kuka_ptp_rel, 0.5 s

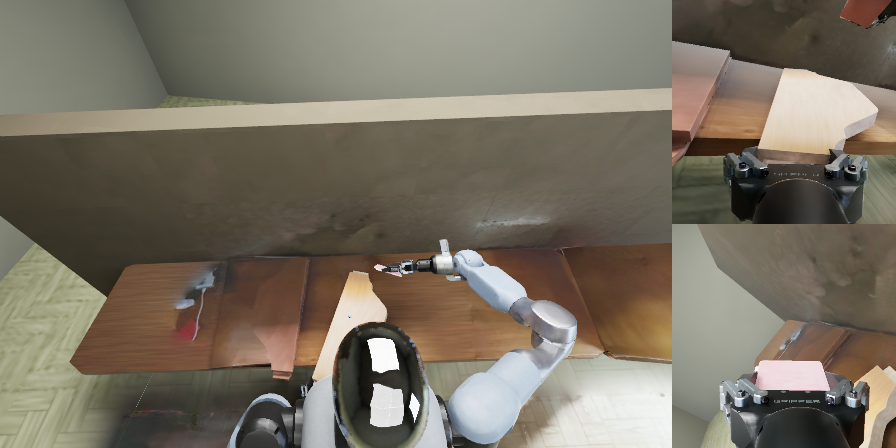R joints 9 37 -64 68 96 -26 -60, 540 -121 267, 12 96 -25, 59 -27 -76, 91. L joints 107 -57 -4 -103 -24 -25 -6, 223 117 25, 85 -38 -37, -31 -92 25, 88. Camera -85 52 1346, 62 0 -79, -3 -100 -2

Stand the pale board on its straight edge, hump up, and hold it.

R: PTP_REL {A1 2.58, A2 0.10, A3 -4.29, A4 0.04, A5 2.21, A6 1.48, A7 -0.14}
R: GRIP(50.0)
L: PTP_REL {A1 -1.61, A2 7.17, A3 -2.46, A4 2.23, A5 -27.67, A6 1.21, A7 22.52}
L: GRIP(46.0)
